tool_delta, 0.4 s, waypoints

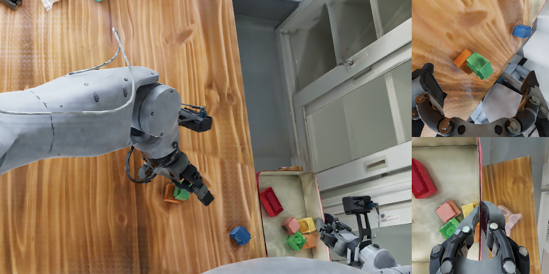R 661 913 115, -20 78 60, 98 17 11, 3. L 272 804 151, 53 77 -36, 63 -64 -44, 120. Camera 854, 36 89 29, 93 -37 0

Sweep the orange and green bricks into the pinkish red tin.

R499500500500500500497 L490551546500500500501
